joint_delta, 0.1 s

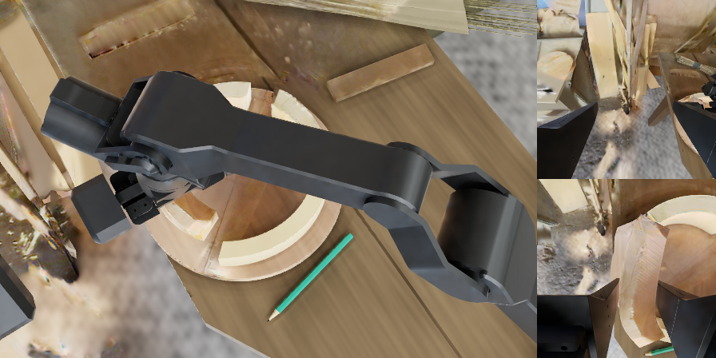R joints 36 133 122 -67 9 36, 419 25 91, 25 0 -97, -2 -100 0, 31. L joints 2 69 75 -43 1 -1, 356 258 306, 80 1 -61, 2 -100 2, 86. Camera 114 81 789, 34 -21 -92, -53 -85 0

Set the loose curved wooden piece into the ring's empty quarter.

R515503503504504509469
